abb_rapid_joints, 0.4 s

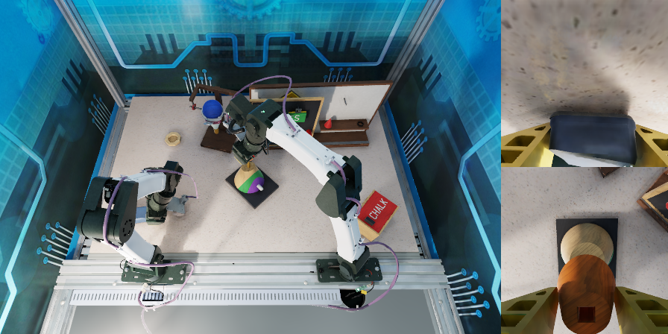R joints 43 119 122 -78 1 1, 325 7 204, 19 18 -97, 69 -72 1, 41. L joints -7 93 39 -46 -28 68, 200 350 17, -7 49 -87, -99 -16 -2, 51. Camera -158 -4 961, 50 0 -87, -1 -100 -1
T_ROB_R: MoveAbsJ [43.5,118.7,122.3,-78.0,1.2,0.6], vmax, fine, tool0;
T_ROB_R: g_MoveTo 41.0;
T_ROB_L: MoveAbsJ [-7.2,92.9,39.3,-46.3,-27.7,68.0], vmax, fine, tool0;
T_ROB_L: g_MoveTo 51.1;

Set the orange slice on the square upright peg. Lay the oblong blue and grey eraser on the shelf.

T_ROB_R: MoveAbsJ [43.1,117.2,116.5,-72.9,0.7,0.3], vmax, fine, tool0;
T_ROB_R: g_MoveTo 35.4;
T_ROB_L: g_MoveTo 44.9;
